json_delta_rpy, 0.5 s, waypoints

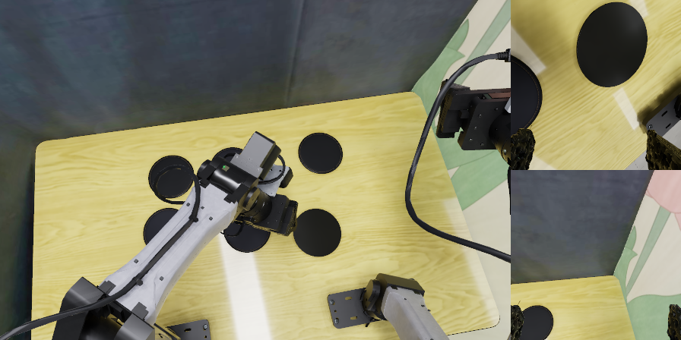R 260 -315 438, 84 -23 -48, -20 -97 12, 93. L 194 -47 124, -20 -42 -89, -44 -77 46, 73. Camera 67 22 824, 33 -6 -94, -18 -98 0

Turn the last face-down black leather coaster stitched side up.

{"right": {"position": {"x": 0.2, "y": -0.2, "z": -0.1}}, "left": {"position": {"x": -24.0, "y": -98.5, "z": -10.8}, "rotation": {"roll": 18.4, "pitch": -8.6, "yaw": -4.6}, "grip": 1.00}}
